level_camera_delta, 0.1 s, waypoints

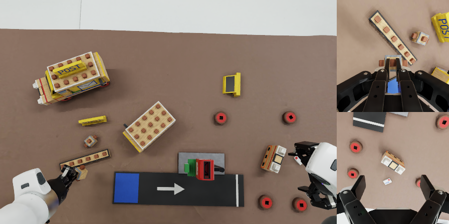R 353 587 -65, 0 100 1, -19 -1 98, 87. L -300 757 -100, 5 97 25, 40 -25 88, 13. Camera 878, 2 99 15, 100 -2 0

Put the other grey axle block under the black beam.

R500500500500500500501 L503500505502502521487
